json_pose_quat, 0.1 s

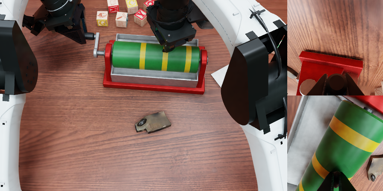R 391 -52 128, -8 2 -100, -91 -41 6, 6. L 449 150 89, -20 -36 -91, 98 -9 -18, 18. Camera -2 2 715, 42 0 -91, 0 -100 0
{"right": {"position": [0.391, -0.052, 0.128], "rotation": [0.011, 0.839, -0.543, -0.038], "gripper": 0.006}, "left": {"position": [0.449, 0.150, 0.089], "rotation": [0.061, 0.710, 0.672, -0.200], "gripper": 0.018}}

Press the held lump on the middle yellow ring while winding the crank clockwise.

{"right": {"position": [0.398, -0.056, 0.126], "rotation": [0.015, 0.839, -0.544, -0.020], "gripper": 0.000}, "left": {"position": [0.454, 0.150, 0.127], "rotation": [0.099, 0.721, 0.666, -0.162], "gripper": 0.014}}
